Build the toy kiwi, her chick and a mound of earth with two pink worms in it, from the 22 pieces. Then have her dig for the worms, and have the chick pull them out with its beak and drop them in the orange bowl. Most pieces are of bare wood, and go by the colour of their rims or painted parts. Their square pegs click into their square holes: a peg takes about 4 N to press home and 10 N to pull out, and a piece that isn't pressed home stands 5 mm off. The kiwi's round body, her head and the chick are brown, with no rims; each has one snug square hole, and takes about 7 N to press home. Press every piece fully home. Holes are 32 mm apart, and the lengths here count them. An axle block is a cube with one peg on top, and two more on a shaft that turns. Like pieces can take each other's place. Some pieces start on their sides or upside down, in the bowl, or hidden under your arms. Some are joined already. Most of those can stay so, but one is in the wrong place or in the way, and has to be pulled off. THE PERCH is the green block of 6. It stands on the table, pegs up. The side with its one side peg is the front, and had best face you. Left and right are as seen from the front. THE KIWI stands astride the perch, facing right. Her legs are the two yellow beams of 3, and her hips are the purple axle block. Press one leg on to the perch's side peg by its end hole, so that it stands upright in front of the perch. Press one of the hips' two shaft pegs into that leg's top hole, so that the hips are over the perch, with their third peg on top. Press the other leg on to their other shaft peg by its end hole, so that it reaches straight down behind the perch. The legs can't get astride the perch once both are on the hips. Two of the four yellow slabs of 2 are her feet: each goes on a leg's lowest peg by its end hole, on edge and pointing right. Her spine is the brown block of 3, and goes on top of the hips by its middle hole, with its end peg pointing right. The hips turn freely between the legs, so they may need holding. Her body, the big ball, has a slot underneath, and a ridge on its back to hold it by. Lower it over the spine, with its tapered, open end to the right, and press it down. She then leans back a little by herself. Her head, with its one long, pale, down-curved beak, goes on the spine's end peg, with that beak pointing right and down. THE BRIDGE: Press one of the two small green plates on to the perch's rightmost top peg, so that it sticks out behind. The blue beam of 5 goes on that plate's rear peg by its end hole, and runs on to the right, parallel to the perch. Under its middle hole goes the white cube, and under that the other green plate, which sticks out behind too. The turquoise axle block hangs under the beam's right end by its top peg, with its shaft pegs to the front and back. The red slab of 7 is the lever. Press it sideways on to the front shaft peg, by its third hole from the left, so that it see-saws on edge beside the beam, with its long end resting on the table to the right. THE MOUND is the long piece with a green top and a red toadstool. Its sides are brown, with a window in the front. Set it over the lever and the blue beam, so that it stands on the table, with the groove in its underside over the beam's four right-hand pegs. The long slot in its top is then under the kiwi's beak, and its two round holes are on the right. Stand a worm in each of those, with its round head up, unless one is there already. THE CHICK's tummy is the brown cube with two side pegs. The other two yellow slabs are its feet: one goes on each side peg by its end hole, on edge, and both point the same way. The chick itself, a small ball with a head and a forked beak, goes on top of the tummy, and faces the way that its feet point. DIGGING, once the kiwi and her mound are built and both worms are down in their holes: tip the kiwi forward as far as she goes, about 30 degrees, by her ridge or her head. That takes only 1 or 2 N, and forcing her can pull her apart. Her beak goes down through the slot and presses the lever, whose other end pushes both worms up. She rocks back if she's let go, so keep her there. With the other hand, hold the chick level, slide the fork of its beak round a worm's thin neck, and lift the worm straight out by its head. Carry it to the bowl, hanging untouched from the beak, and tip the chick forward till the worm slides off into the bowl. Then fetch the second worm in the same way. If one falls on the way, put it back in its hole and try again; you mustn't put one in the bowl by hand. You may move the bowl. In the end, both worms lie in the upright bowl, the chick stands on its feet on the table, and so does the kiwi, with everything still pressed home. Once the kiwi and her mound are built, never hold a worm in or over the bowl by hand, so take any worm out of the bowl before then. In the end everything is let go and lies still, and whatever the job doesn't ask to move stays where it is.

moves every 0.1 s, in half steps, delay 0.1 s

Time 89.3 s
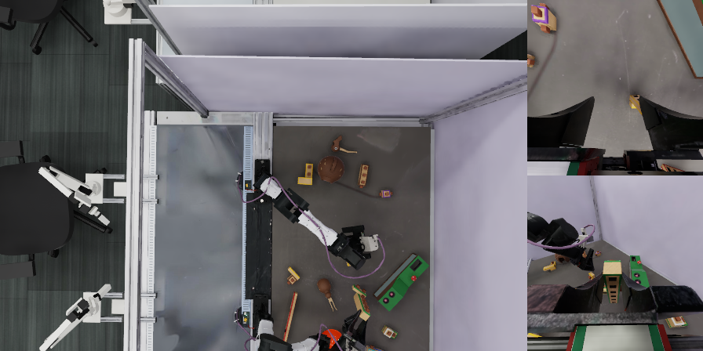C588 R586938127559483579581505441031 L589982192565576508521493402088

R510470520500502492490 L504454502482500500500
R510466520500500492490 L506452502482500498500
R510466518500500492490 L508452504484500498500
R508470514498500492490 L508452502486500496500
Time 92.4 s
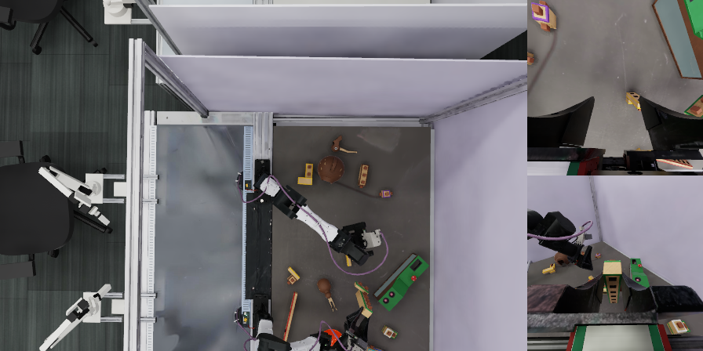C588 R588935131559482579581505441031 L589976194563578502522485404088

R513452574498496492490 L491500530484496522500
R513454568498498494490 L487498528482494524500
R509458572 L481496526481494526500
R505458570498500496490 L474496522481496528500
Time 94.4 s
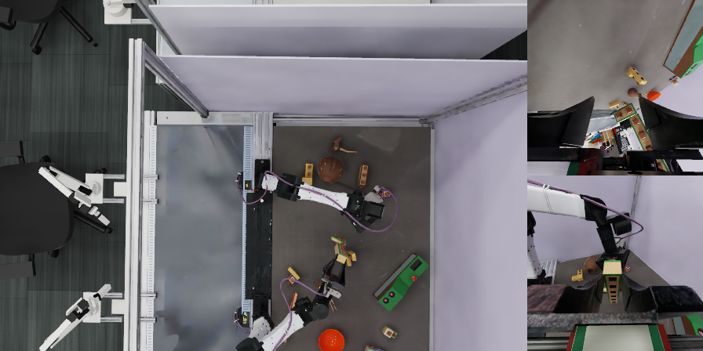C588 R559923186541486590590494458031 L579963215519593468561463430088

R459540549486496494490 L460460507467488529500
R475548556486496494490 L458452505463486531500
R497560568486496492490 L458450507463484533500
R519574578486494494490 L462448505463484531500
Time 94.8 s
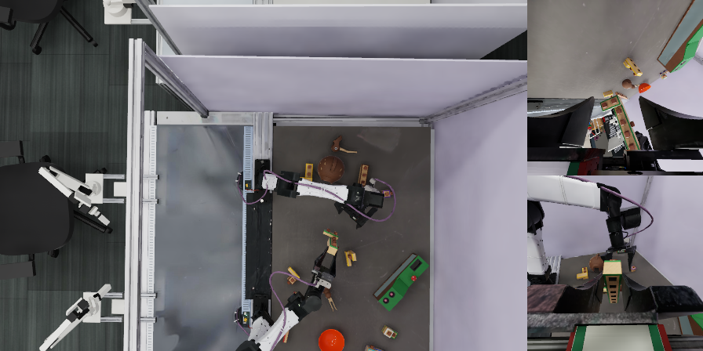C588 R553926193538489592591491461031 L576958218514590459569461439088

R533564569490496492490 L464456499467488529500
R539540567496496488490 L468474495469490531500
R533512567504492482490 L472490495469490531500
R531496569508490478490 L476500496471490531500
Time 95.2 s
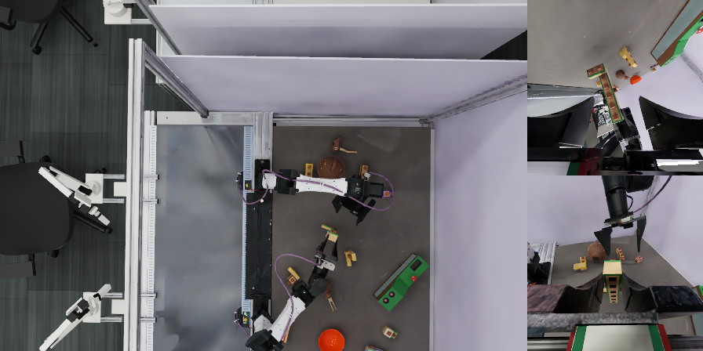C588 R557943202537502593592491463031 L573952220510585449578461450088

R527506569508490480490 L480536498471488539500
R521514564506490482490 L480566498473490545500
R511504552506490484490 L480570494477492542500
R505490538508492484490 L488572492479494538500
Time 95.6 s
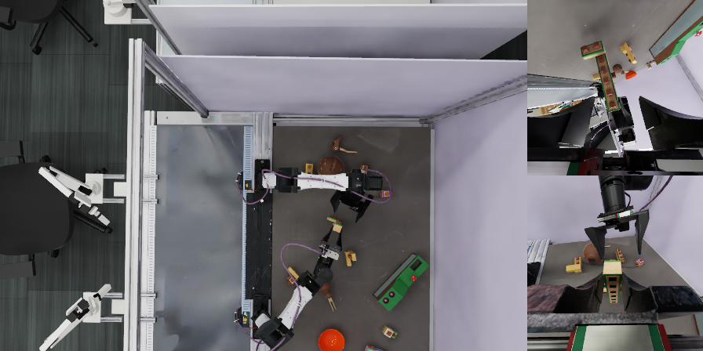C588 R562949211536503593593488465031 L572953222504581441585466459088

R503476528510492484490 L492572490481496534500
R502470526510492484490 L492572490483496532500
R502474526510492486490 L492570492485496532500
R498480524508492488490 L492562492487496528500
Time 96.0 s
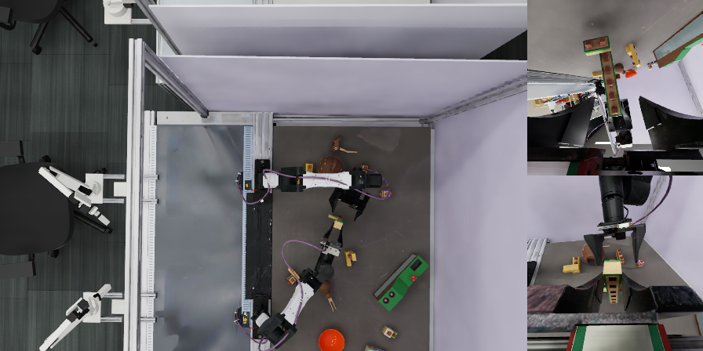C588 R563951213535502594593486465031 L571961223498578438589473463088

R496482520508492488490 L492548492486498524500
R494480520508492488490 L490546492488498524500
R494478518508492488490 L488544492488498524500
R494478518508492490490 L486548492488496524500
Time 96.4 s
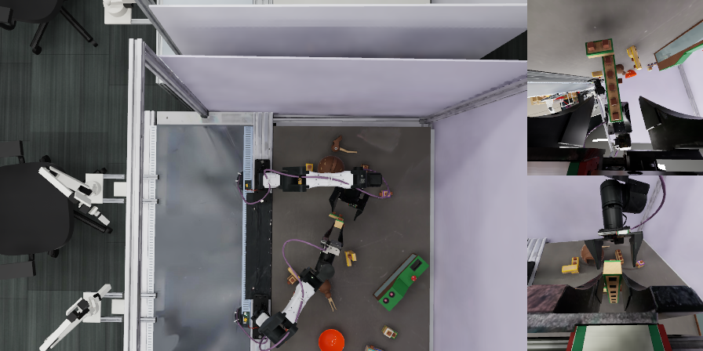C588 R564951213535502594593486465031 L571963223497577437590474464088

R494480518508492490490 L484552492487496526500
R494480518506492490490 L486548492487496526500
R494480518506492490490 L488542492488498524500
R494480518506492490490 L488538492488498522500
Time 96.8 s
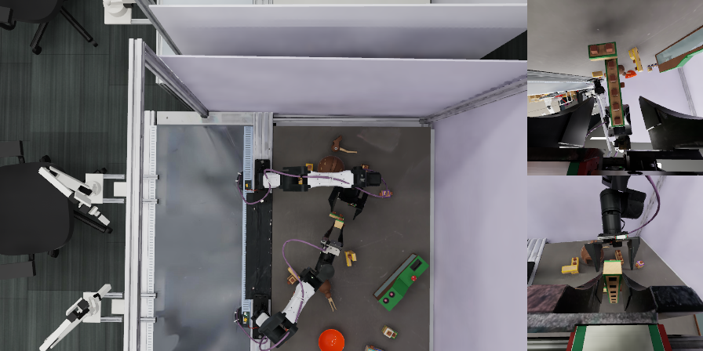C588 R564951213535501594593486465031 L571966223495576436591477465088

R494480518506492490490 L486534492488498522500
R494480518506492490490 L486532492488498522500
R492482518506492490490 L486532492490498522500
R492482518506492492490 L486532490490498520500
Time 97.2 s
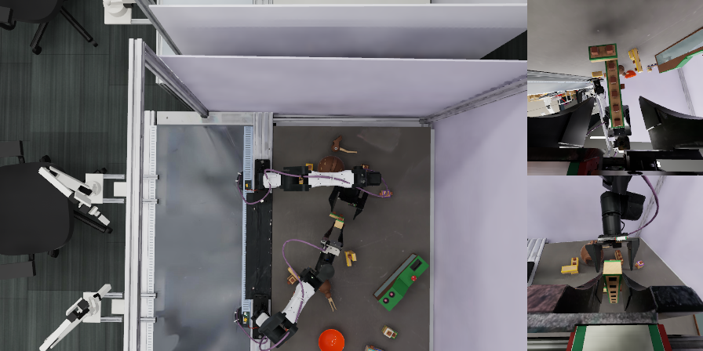C588 R564951213535501594593485465031 L571966223495576435591477466088

R492482518506492492490 L486532490490500520500
R492482518506492492490 L484532490490500520500
R494482518506492492490 L484530490490500522500
R494482518506492492490 L484530490490500522500
R494482516506494492490 L484530490490500520500
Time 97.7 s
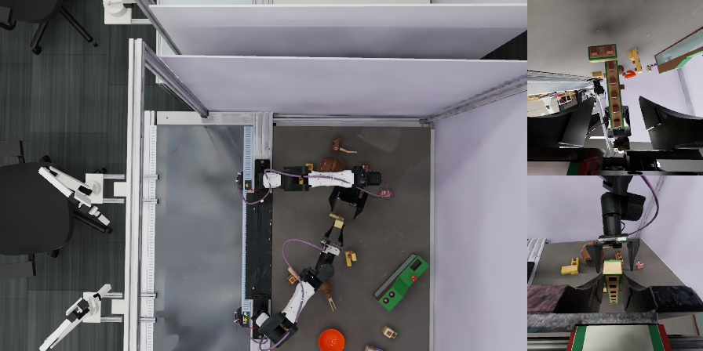C588 R564951214535501594593485466031 L571967223495576435591477466088

R494484512506494492490 L486530490490500520500
R494484512506494492490 L486530490490500520500
R496486512506494492490 L484530490490500520500
R496486510506494492490 L486530490490500520500
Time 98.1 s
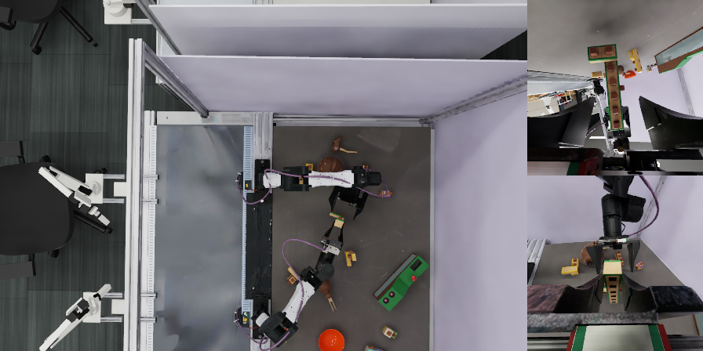C588 R564950214535500594593485466031 L571967223495576435591477466088

R496486510506494492490 L486530490490500520500
R494488510504494494490 L484530490490500520500
R494488510504494494490 L484530490490500520500
R494490510504494494490 L484530490490500520500
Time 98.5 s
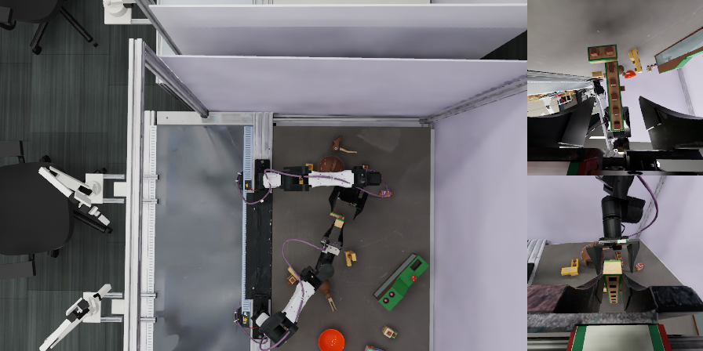C588 R564950214535500594593485466031 L571967223495576435591477466088

R494490510504494494490 L484530490490500520500
R494490510504494494490 L484530490490500520500
R494490510504494494490 L486528492490500518500
R494490510504494494490 L492518494494500512500
R496490510504496494490 L494504496496500506500
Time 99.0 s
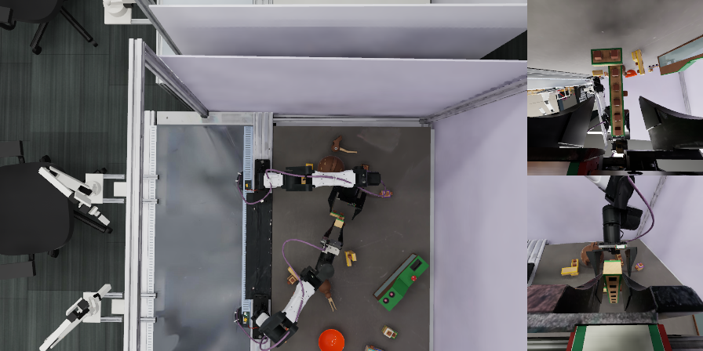C588 R564950215534499594593484466031 L570971222489573433593483467088

R496490508504496496490 L496494498
R498490504 L496494498
R500492502 L496496500
R500494502 L496496500
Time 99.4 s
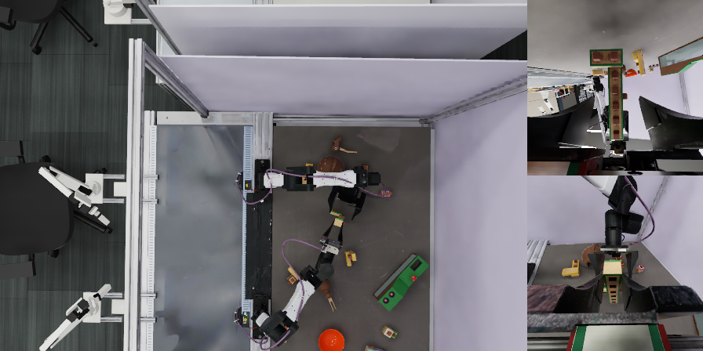C588 R563949215533498594593483467031 L570971222489573433593483467088

R500494502 L496496500
R502496500 L496496500
R502496500 L496496500
L496496500
R502496500 L496496500
R502496500 L496496500
hold
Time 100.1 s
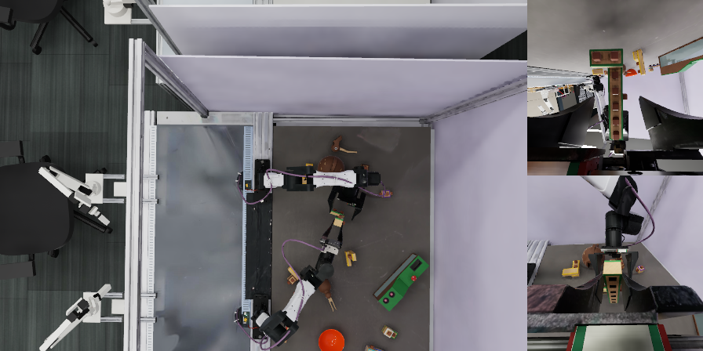C588 R563949216532497595593483468031 L569971222489573432593483467088

hold
hold
hold
hold
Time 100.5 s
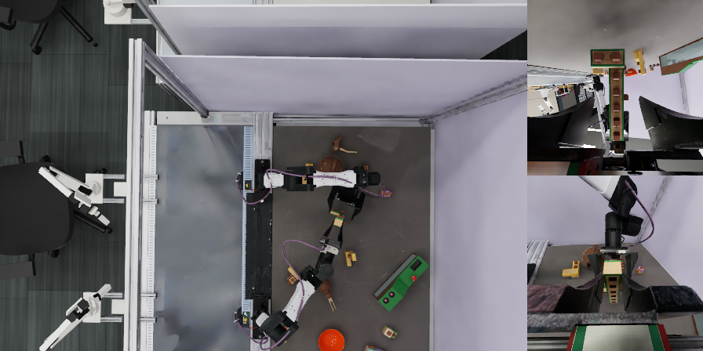C588 R563948216532497595593483468031 L569971222488573432593484467088

L502502496500500498479
L502508492498502500479
L502508490498502500484
L500512488
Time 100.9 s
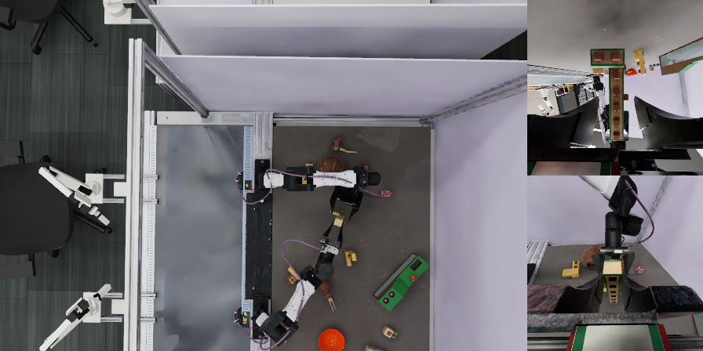C588 R563948216532497595593483468031 L569971222488572432593484467068

L500518486
L500522484
L502524480498502500500
L504522478
